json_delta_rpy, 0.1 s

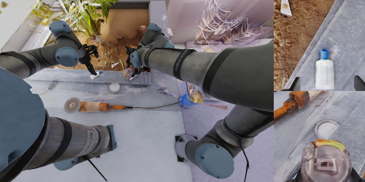R 481 78 97, -39 49 -78, 78 63 0, 74. L 496 352 97, 0 0 -100, -84 -54 0, 87. Camera 116 4 648, 37 3 -93, 3 -100 -2

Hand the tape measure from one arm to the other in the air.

{"right": {"position": {"x": -13.8, "y": 4.1, "z": -0.9}, "rotation": {"roll": 0.1, "pitch": 0.1, "yaw": 0.0}, "grip": 0.39}}
